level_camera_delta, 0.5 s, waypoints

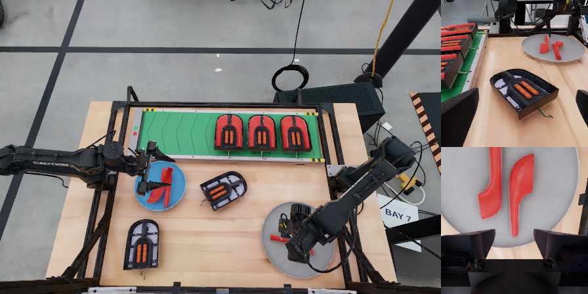R 238 950 98, -18 98 -5, -19 -9 -98, 60. L -172 848 289, 96 27 -10, -11 1 -99, 79. Camera 1034, 0 91 41, 100 0 0

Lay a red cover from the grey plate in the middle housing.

R493533501495501499487 L500500500500500500501
